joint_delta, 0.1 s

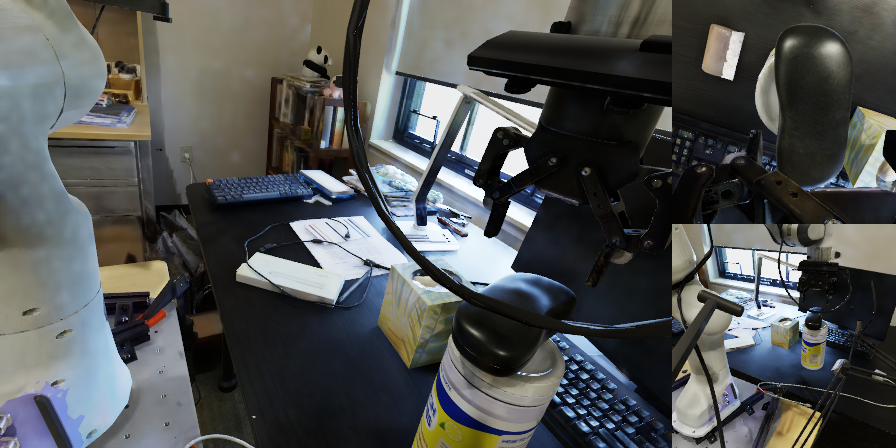R joints -18 -14 -8 -140 -2 127 -36, 406 -207 306, 0 -1 -100, -21 98 -1, 88. Camera 85 -369 455, 48 77 -43, 87 -47 14

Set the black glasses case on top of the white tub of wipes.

done
